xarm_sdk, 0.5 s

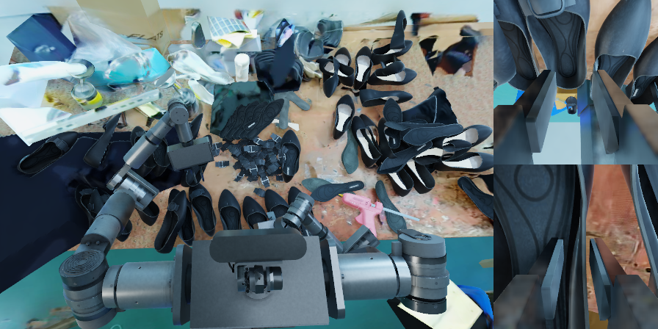R 201 -66 31, 11 18 -98, 20 -97 -16, 16. L 375 197 158, -57 -13 -81, 23 -97 0, 22. Camera -9 10 1243, 37 0 -93, -4 -100 -2
right.set_servo_cartesian([200.5, -66.4, 31.0, -170.9, -8.1, 10.2])
right.set_gripper_position(169)
left.set_servo_cartesian([374.9, 196.8, 158.1, -179.8, 35.7, 13.5])
left.set_gripper_position(229)

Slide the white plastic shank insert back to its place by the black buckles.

right.set_gripper_position(328)
left.set_servo_cartesian([374.9, 196.7, 158.1, -179.8, 35.7, 13.5])
left.set_gripper_position(230)
